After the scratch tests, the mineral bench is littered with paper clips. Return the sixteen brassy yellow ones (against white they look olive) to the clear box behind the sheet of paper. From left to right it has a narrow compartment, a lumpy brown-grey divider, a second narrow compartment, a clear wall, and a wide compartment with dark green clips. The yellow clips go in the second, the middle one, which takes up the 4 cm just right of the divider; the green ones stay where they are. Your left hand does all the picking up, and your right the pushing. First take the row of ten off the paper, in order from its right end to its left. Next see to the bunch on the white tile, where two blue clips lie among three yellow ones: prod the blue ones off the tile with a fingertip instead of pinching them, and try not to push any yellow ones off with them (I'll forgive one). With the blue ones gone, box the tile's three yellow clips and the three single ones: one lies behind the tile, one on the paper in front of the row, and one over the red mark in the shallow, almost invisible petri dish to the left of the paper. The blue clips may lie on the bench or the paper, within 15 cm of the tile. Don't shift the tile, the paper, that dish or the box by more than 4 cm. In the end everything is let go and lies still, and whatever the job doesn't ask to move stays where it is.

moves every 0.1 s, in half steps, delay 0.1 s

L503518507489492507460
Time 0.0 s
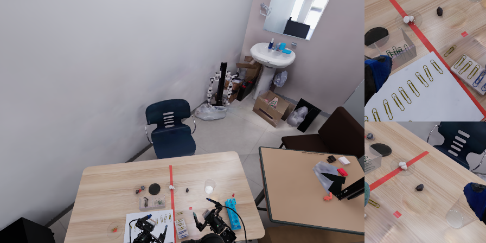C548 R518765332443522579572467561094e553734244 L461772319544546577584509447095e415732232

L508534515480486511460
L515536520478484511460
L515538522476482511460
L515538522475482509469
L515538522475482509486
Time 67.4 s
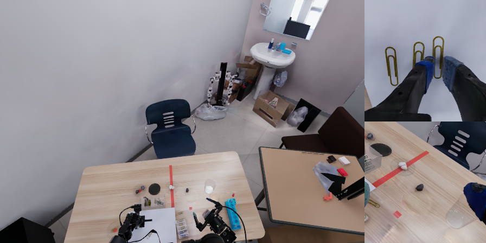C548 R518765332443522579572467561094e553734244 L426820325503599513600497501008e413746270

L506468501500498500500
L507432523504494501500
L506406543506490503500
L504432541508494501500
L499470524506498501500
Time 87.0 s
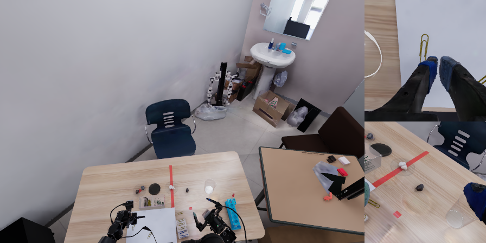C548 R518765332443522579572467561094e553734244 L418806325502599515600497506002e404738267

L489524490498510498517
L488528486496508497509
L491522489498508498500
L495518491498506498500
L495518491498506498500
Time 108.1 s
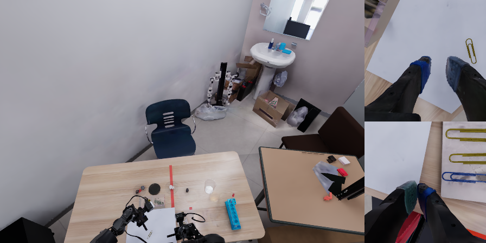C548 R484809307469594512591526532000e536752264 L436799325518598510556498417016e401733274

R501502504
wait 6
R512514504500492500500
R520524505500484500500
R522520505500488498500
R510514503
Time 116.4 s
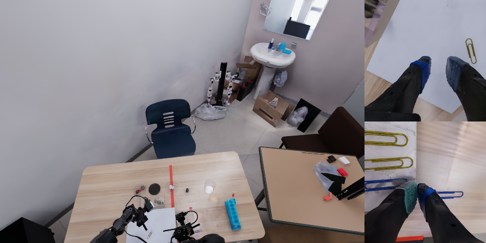C548 R501814314522593531588468535000e528754264 L436799325518598510556498417016e401733274

R490504497
R485504494
R483504492
R491504495
R496504497
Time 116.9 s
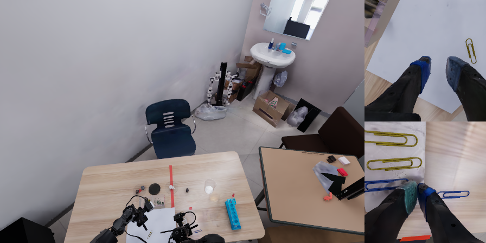C548 R498814314522592532588467534000e526754264 L436799325518598510556498417016e401733274

R500504498
hold
R500504498
hold
R500504498
R500504498
R500504498
R501504496
R501504496
R500504498
R500504498
R489504494
R479504489
R452504481
R435504473
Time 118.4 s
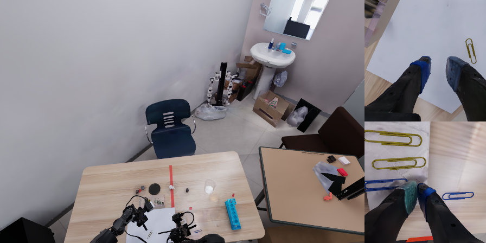C548 R495814314523592533588466533000e524754264 L436799325518598510556498417016e401733274

R424504467
R453504477
R500500500500500500500
R500500500
R504500503
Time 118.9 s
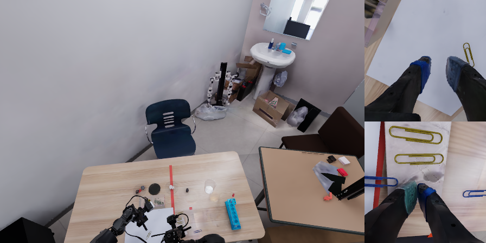C548 R489814311522592533588467533000e520754264 L436799325518598510556498417016e401733274

R509498505
R507498505
R505498505
R505498505
R505498505
R503498505
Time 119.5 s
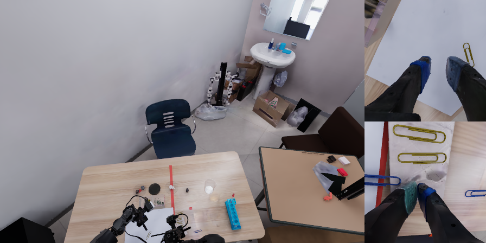C548 R488814311522592533588467534000e519754265 L436799325518598510556498417016e401733274

R501498504
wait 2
R472500498
R444500494
R449500493
R500500500500500500500
R500500500500500500500
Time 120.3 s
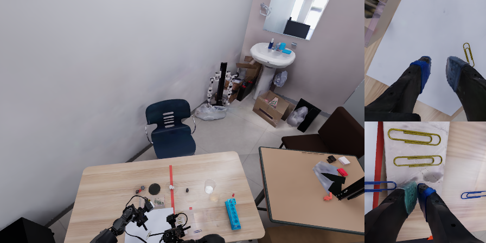C548 R490813313525591535588464531000e518754266 L436799325518598510556498417016e401733274

R497506493
hold
hold
hold
hold
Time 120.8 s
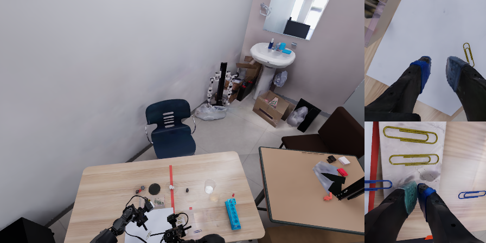C548 R490814313525591534588464532000e519754265 L436799325518598510556498417016e401733274

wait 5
R500496498493502509500
R500490498483504520500
R505490505483506522500
R505494505483506522500
R501496504483506522500
R505494507485506522500
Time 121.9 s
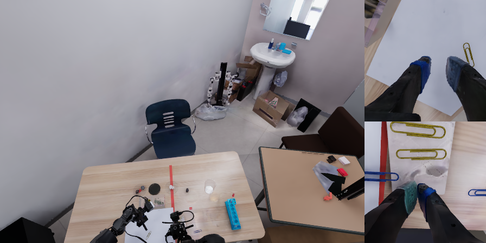C548 R489813312508598519594486532000e522754266 L436799325518598510556498417016e401733274

R505494509492504513500
R507496509e511500510
R499496506e509500509
R501498506
R499498504
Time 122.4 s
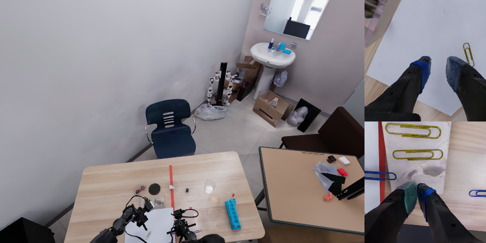C548 R490812313501599513595495530000e525754267 L436799325518598510556498417016e401733274

hold
hold
hold
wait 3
R498508502
R495516503
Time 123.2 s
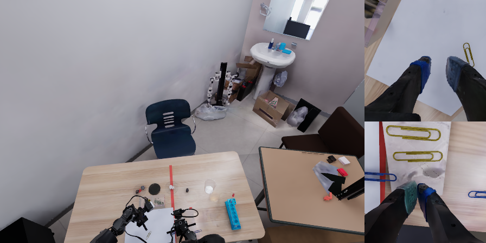C548 R490812313501599513595495530000e525754267 L436799325518598510556498417016e401733274

R494516501
R492510499
R469504492499500504500e494502511
R448502485e484502512
R461502490
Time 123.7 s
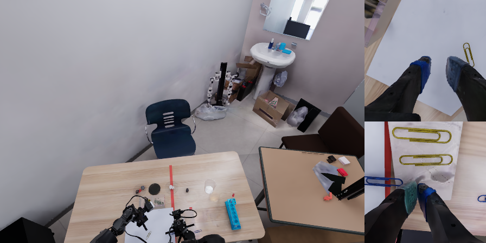C548 R487814312501599513595495530000e524755269 L436799325518598510556498417016e401733274

R467502491499498510500
R467502491496498518500
R477502493496498514500
R493472495494498517500
R499444494490498527500
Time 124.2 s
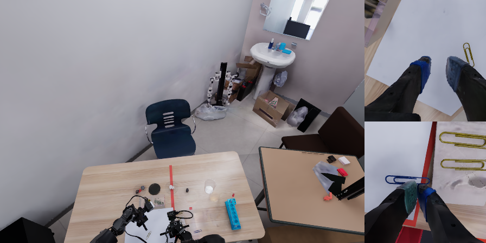C548 R478813310490599510594506532000e522755269 L436799325518598510556498417016e401733274

R504458503497500518500e534498503
R504488503e519500507
hold
hold
hold
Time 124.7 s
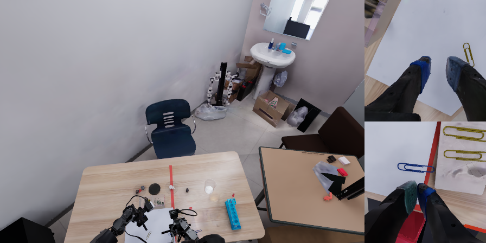C548 R479807310481598507593516532000e527754269 L436799325518598510556498417016e401733274

hold
R521484509504502503500 L529506498500506500500
R546468517507504505500 L557510496498512502500
R550470517508504503500 L566510493498512498500
R551470513508504503500 L563508499500512498500
R553466513507504505500 L563512497498512502500
R562464519510506503500 L579514495498516500500
